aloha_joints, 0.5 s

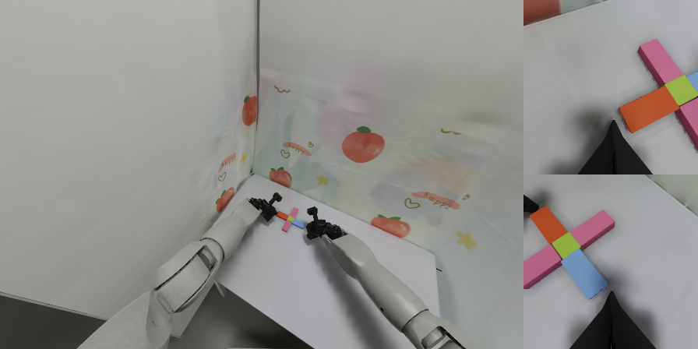R joints -14 -28 35 74 -32 -32 0, 633 -192 22, 61 23 -76, 36 -93 0, 0. L joints 39 8 -52 -37 15 18 30, 716 -20 14, 37 -53 -76, -81 -58 2, 0. Torso joints -170. Base. Camera 156 61 874, 70 -1 -71, 1 -100 3
[0.673, 0.148, -0.909, -0.646, 0.254, 0.310, 0.518, 0.00, -0.237, -0.486, 0.604, 1.284, -0.560, -0.555, -0.007, 0.00, -0.170, 0.000, 0.000, 0.000]

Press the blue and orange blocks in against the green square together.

[0.640, 0.218, -0.872, -0.813, 0.271, 0.423, 0.467, 0.44, -0.182, -0.506, 0.546, 1.397, -0.602, -0.624, -0.094, 0.44, -0.170, 0.000, 0.000, 0.000]
